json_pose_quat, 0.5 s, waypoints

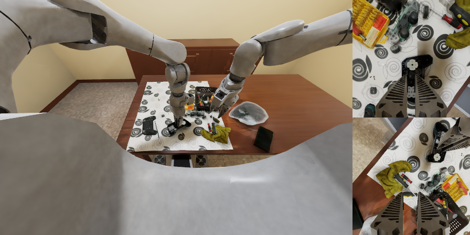R 162 -202 115, 13 1 -99, 73 68 10, 45. L 155 21 23, 0 0 -100, -86 -51 0, 22. Base. Head 0 51. Camera -238 25 560, 64 1 -77, 0 -100 -1
{"right": {"position": [0.162, -0.202, 0.115], "rotation": [0.057, 0.400, 0.914, 0.028], "gripper": 0.045}, "left": {"position": [0.155, 0.021, 0.023], "rotation": [0.000, 0.868, -0.497, -0.002], "gripper": 0.022}, "base": [0.000, 0.000, 0.000], "head": [0.000, 0.887]}

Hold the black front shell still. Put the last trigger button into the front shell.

{"right": {"position": [0.157, -0.182, 0.105], "rotation": [0.138, 0.098, 0.983, 0.077], "gripper": 0.046}, "left": {"position": [0.175, 0.031, 0.053], "rotation": [-0.002, 0.799, -0.602, 0.008], "gripper": 0.021}, "base": [-0.001, -0.001, 0.000], "head": [0.000, 0.881]}
